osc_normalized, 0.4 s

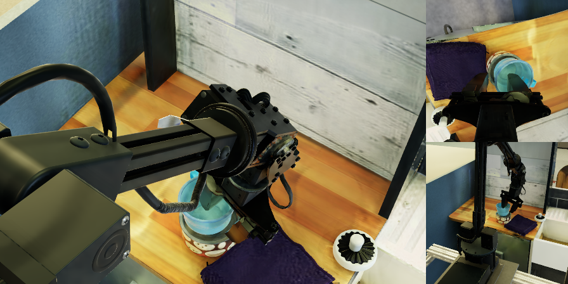R 285 13 73, 4 21 -98, 25 94 22, 28. Camera 9 -150 595, 52 34 -79, 54 -84 0

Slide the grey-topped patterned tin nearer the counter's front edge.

[0.177, 0.016, 0.119, -0.059, 0.332, -0.235, 1.00]
